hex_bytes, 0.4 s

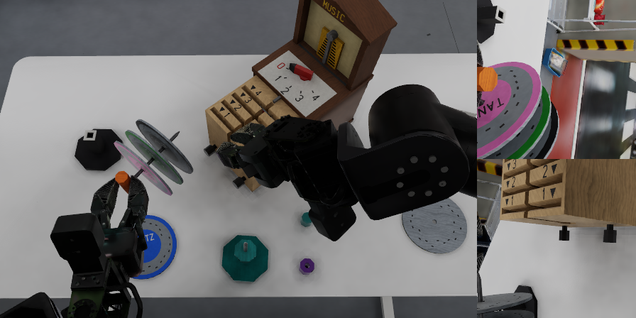R -17 614 330, -45 73 51, -73 2 -68, 14. L -190 650 273, -6 37 93, 99 -6 9, 20. Camera 858, -1 90 44, 100 1 0

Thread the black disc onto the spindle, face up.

7ED9537B77A963D756D77800800800800800800FFF
